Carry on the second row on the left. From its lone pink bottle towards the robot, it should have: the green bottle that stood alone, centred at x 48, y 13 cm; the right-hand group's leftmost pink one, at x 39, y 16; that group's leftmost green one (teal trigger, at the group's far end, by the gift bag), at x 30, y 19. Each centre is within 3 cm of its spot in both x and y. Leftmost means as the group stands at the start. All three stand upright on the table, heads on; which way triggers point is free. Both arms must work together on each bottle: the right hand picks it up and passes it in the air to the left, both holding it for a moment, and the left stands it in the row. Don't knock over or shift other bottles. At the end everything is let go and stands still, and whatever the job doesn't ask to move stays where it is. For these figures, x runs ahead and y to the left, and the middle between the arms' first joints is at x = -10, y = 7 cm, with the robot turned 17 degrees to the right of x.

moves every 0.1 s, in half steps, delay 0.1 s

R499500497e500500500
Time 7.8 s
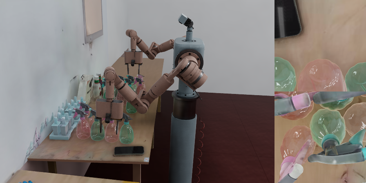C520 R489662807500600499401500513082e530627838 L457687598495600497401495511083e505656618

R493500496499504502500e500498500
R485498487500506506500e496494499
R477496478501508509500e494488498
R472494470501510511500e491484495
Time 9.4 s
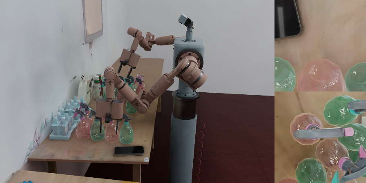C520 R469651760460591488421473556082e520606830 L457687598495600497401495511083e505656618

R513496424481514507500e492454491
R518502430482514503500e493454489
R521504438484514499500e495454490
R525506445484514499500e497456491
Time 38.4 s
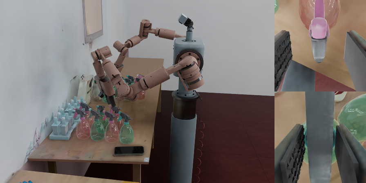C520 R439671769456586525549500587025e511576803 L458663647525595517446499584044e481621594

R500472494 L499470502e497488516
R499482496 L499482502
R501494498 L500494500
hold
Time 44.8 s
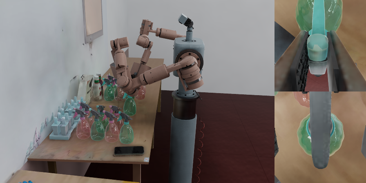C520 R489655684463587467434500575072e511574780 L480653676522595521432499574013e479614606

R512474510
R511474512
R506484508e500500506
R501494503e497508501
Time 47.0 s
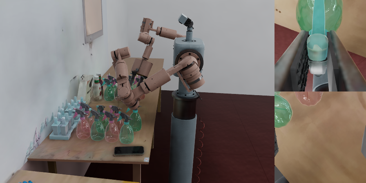C520 R491650686462587467434500575072e511572782 L486666645528595510469500595013e482622581

L479520500
L477518499
L478518497
L488512498
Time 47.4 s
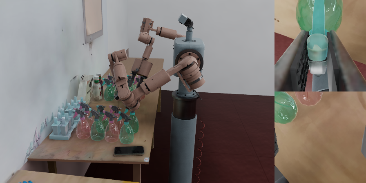C520 R491650686462587467434500575072e511572782 L482670645528595510468500595013e482624581

L496510499
L500510500
L500508500501500498523
L500504500501500498523e503510503
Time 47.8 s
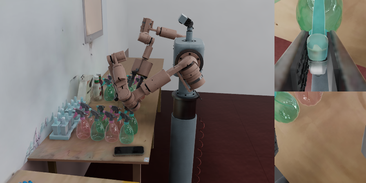C520 R491650686462587467434500575072e511572782 L481671645529595510468500595024e483625581

L500500500500500500510
hold
hold
hold
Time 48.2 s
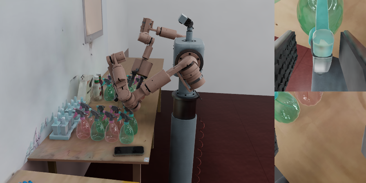C520 R491650686462587467434500575072e511572782 L481672645529595510468500595035e483625582

L500488500500500500528
L500476500500500500528
L500470500500500500509
L500470500
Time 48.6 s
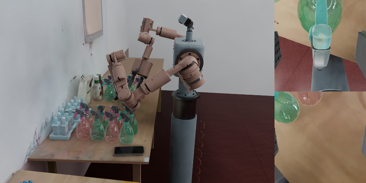C520 R491650686462587467434500575072e511572782 L481668645529595510468500595062e482623582

L498470499
L497470501
L499470502e496492513
L500470500e497496516
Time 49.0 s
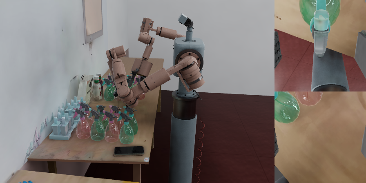C520 R491650686462587467434500575072e511572782 L481662645529595510468500595062e481620583

L501482503
L499494502
hold
hold
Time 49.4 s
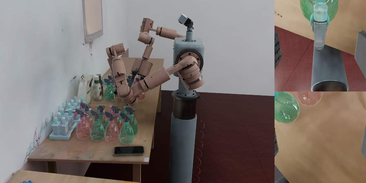C520 R491650686462587467434500575072e511572782 L481660645529595510468500595062e481620585

hold
hold
hold
hold
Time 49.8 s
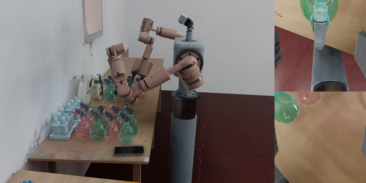C520 R491650686462587467434500575072e511572782 L481660645529595510468500595062e481620585

hold
hold
hold
hold
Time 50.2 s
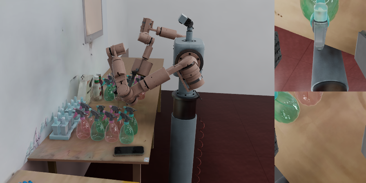C520 R491650686462587467434500575072e511572782 L481660645529595510468500595062e481620585

hold
hold
hold
hold
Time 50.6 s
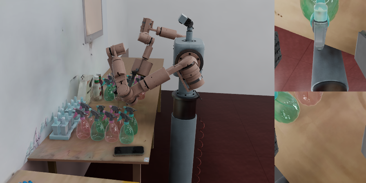C520 R491650686462587467434500575072e511572782 L481660645529595510468500595062e481620585

done
